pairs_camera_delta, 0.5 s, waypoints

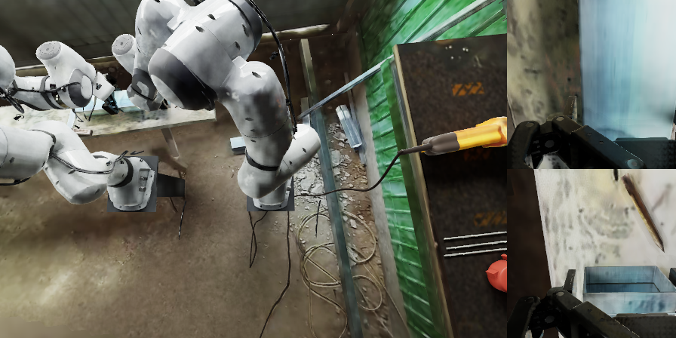R -370 -311 969, 0 12 99, 11 99 -12, 88. L -571 -289 961, 0 12 99, -11 -99 12, 88. Camera 946, 0 -12 -99

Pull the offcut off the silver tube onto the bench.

R: position x=+1 y=+1 z=-1 rotation rx=+0.0 ry=+0.1 rz=+0.4 grip=-51 | L: position x=+1 y=+0 z=-2 rotation rx=+0.1 ry=+0.2 rz=+0.5 grip=-52
